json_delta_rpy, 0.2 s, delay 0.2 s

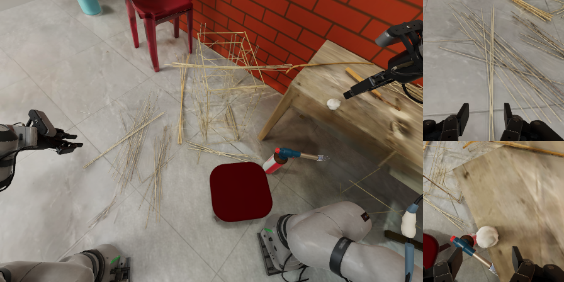R 367 -540 532, 26 7 -96, 25 -97 0, 68. L 489 466 192, 32 -45 -83, -82 -57 -1, 51. Camera 66 -3 919, 43 -14 -89, -16 -98 8

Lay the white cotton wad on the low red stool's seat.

{"right": {"position": {"x": 0.5, "y": 0.1, "z": 0.3}}, "left": {"grip": 0.56}}
